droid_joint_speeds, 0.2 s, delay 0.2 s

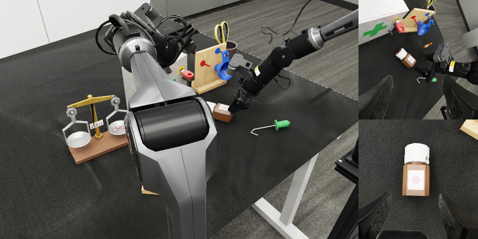R joints 22 94 -51 2 18 -10, 366 -194 79, 46 21 -86, 43 -90 1, 67. L joints -18 98 -92 -45 55 11, 375 32 311, 28 -75 -60, -41 -65 63, 66. Camera -143 470 685, 59 -50 -64, -65 -76 -1

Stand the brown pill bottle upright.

[0.00, 0.00, 0.00, 0.00, 0.00, 0.00, 0.37, -0.01, -0.01, 0.01, 0.00, 0.00, -0.01, 0.38]
